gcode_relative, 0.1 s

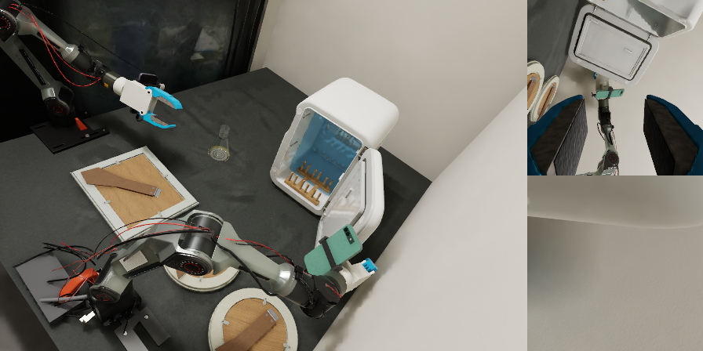R 579 -602 183, 90 2 -43, 43 0 90, 0. L 277 60 227, 54 -84 -1, 36 22 91, 49. Camera -44 -707 863, 52 50 -69, 83 -50 27

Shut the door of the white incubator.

T2 G91 G1 X0.0 Y0.0 Z0.0 A0.0 B0.0 C0.0 S49.2
